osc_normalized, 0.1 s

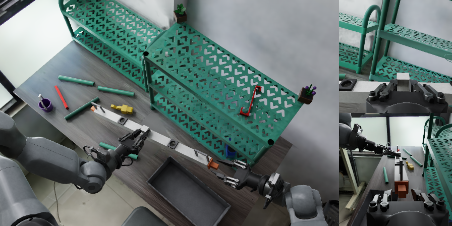R 497 17 245, -10 89 -45, 99 11 0, 45. L 462 319 197, 94 2 -33, 11 -96 26, 26. Camera 155 -40 1320, 34 27 -90, 62 -79 0

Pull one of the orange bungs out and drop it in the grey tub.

[-0.004, 0.015, -0.006, 0.000, 0.000, 0.000, 0.12, 0.000, 0.000, 0.000, 0.000, 0.000, 0.000, 1.00]
